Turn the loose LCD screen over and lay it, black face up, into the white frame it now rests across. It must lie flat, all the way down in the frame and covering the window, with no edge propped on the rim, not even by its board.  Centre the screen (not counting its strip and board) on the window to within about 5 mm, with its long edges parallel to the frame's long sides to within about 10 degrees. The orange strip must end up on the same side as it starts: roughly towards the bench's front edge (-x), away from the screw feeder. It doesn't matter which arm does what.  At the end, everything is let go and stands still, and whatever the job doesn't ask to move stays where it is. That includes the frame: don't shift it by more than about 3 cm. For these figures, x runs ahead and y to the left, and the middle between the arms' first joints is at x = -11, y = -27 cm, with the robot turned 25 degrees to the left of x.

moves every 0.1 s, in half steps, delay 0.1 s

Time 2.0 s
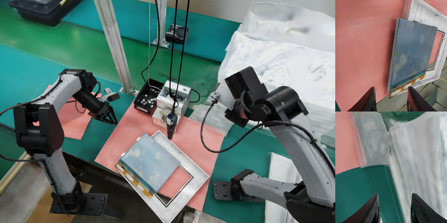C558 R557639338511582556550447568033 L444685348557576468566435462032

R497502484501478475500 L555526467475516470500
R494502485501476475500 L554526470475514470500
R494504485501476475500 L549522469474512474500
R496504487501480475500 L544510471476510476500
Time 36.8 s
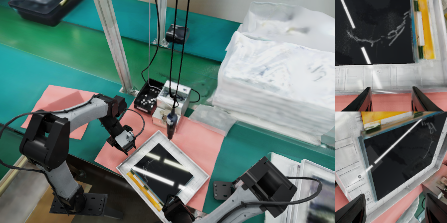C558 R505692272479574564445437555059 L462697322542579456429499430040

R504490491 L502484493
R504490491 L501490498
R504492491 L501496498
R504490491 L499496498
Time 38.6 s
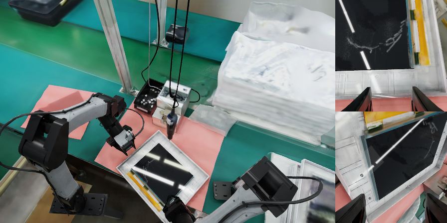C558 R506692271479575563445438556059 L462695321543577454428499430040

R499494496
R499494496
R499494496
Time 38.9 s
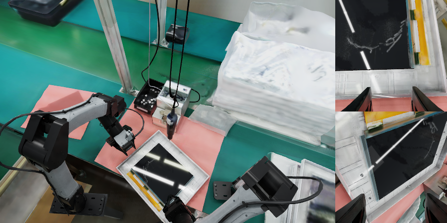C558 R506692271479575563445438556059 L462695321543577454428499430040

done
